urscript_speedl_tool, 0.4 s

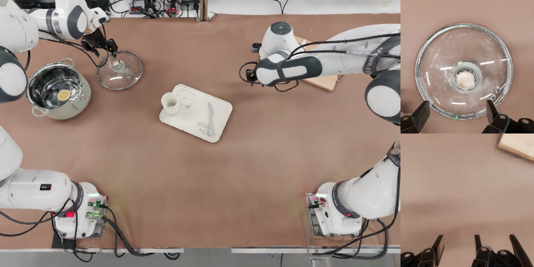R 260 973 605, 0 100 0, 100 0 -8, 43. L -445 909 721, 5 100 1, 100 -5 -9, 75. Camera 1048, -1 94 35, 100 1 0

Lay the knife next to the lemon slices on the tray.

speedl(in_tool([0.088, 0.102, -0.011, 0.01, 0.00, 0.02]), a=5) # right
rq_move(123) # right
speedl(in_tool([0.016, 0.020, 0.069, -0.01, -0.01, 0.02]), a=5) # left
rq_move(31) # left
